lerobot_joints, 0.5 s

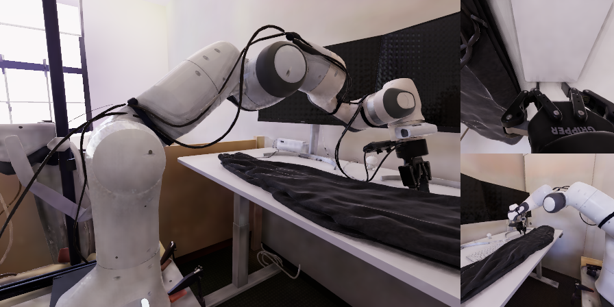R joints -3 50 -15 -60 -6 112 84, 753 -224 12, -2 -29 -96, 100 -5 -1, 58. Camera -59 -431 249, 55 82 -18, 83 -55 1
{"j1.pos": -2.6, "j2.pos": 49.9, "j3.pos": -15.2, "j4.pos": -59.8, "j5.pos": -6.1, "j6.pos": 111.7, "j7.pos": 83.9, "grip.pos": 66}

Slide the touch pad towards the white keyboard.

{"j1.pos": -2.7, "j2.pos": 50.1, "j3.pos": -14.5, "j4.pos": -58.2, "j5.pos": -5.6, "j6.pos": 110.3, "j7.pos": 83.4, "grip.pos": 66}
